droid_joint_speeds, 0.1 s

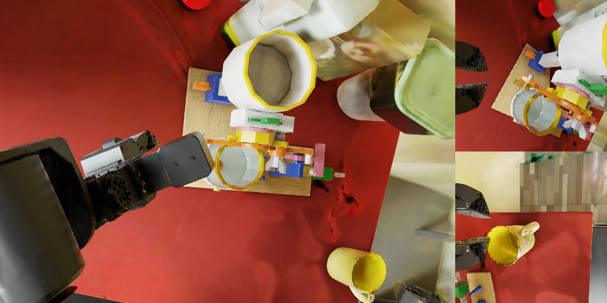R joints 12 -70 -16 -122 38 -65 70, 328 -333 149, 28 10 -96, -5 99 9, 28. L joints -32 61 -25 -128 74 75 2, 424 175 152, 37 -43 -82, -76 -65 0, 15. Camera 366 336 868, 12 -35 -93, 28 -89 37

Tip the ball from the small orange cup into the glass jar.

done
